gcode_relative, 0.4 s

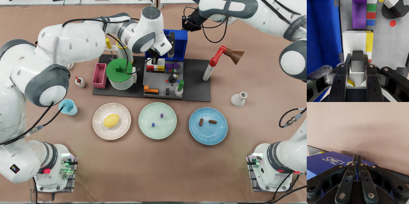R 659 -130 142, 2 50 -86, -5 -86 -50, 0. L 492 23 114, 5 -5 -100, -100 6 -5, 22. Camera -81 26 1034, 34 1 -94, 0 -100 -1

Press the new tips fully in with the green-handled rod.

T1 G91 G1 X-0.1 Y5.0 Z-2.8 A-0.3 B0.0 C0.0 S0.3
T2 G91 G1 X-0.5 Y1.1 Z1.2 A0.1 B-0.1 C0.1 S0.2
